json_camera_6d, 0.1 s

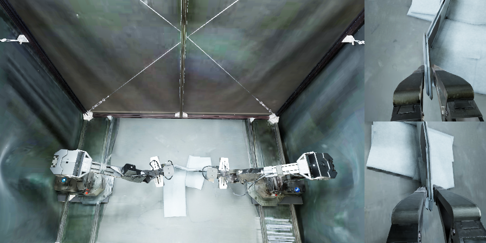R 158 263 1170, -51 7 86, 8 -99 13, 7. L -79 250 1187, 52 0 85, 21 97 -12, 5. Camera 1247, 2 -45 -89
{"right": {"position": [0.158, 0.263, 1.170], "rotation": [-0.854, -0.136, -0.502, 0.083, -0.988, 0.128], "gripper": 0.007}, "left": {"position": [-0.079, 0.250, 1.187], "rotation": [0.826, -0.245, -0.508, 0.211, 0.970, -0.124], "gripper": 0.005}}

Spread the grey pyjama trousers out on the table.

{"right": {"position": [0.156, 0.278, 1.178], "rotation": [-0.860, -0.006, -0.510, 0.043, -0.997, -0.062], "gripper": 0.000}, "left": {"position": [-0.078, 0.262, 1.188], "rotation": [0.819, -0.113, -0.562, 0.187, 0.980, 0.075], "gripper": 0.000}}
